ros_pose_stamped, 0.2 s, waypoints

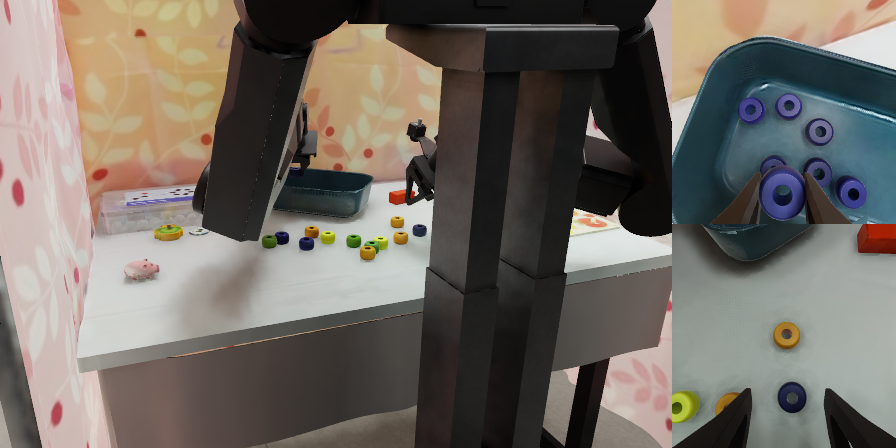R 301 -141 78, 59 14 -80, 23 -97 0, 46. L 548 29 86, 52 -23 -82, -39 -92 1, 26. Camera -578 382 391, 87 -35 -34, -37 -93 1
right_pose: {position: {x: 0.3011, y: -0.1406, z: 0.0782}, orientation: {x: -0.942, y: -0.109, z: -0.316, w: 0.037}}
right_gripper: {position: 0.0461}
left_pose: {position: {x: 0.5483, y: 0.0287, z: 0.0864}, orientation: {x: 0.935, y: -0.191, z: 0.291, w: 0.065}}
left_gripper: {position: 0.0262}

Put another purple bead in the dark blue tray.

right_pose: {position: {x: 0.2895, y: -0.1458, z: 0.0617}, orientation: {x: -0.947, y: -0.088, z: -0.307, w: 0.030}}
right_gripper: {position: 0.0471}
left_pose: {position: {x: 0.5673, y: 0.0261, z: 0.0886}, orientation: {x: 0.936, y: -0.194, z: 0.285, w: 0.064}}
left_gripper: {position: 0.0120}
